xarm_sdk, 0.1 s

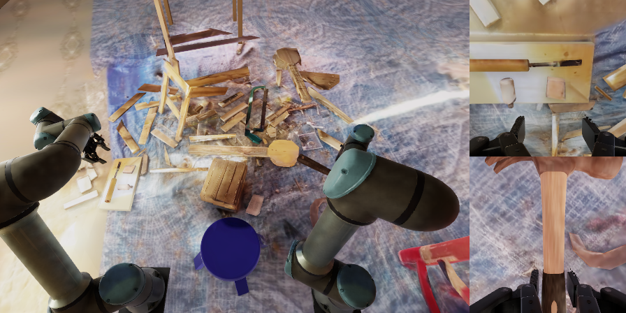R 474 -446 141, 0 0 -100, -82 57 0, 35. L 561 635 183, 1 -43 -90, 100 2 0, 68. Camera -97 -15 1152, 56 3 -83, 1 -100 -3
right.set_servo_cartesian([473.9, -446.1, 140.9, 179.9, 0.2, -124.5])
right.set_gripper_position(341)
left.set_servo_cartesian([560.9, 635.4, 182.6, 179.7, 25.2, 90.9])
left.set_gripper_position(657)

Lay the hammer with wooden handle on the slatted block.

right.set_servo_cartesian([480.7, -369.0, 142.9, 180.2, 0.2, -124.6])
right.set_gripper_position(2)
left.set_servo_cartesian([556.9, 644.4, 205.8, 179.7, 25.1, 91.0])
left.set_gripper_position(663)
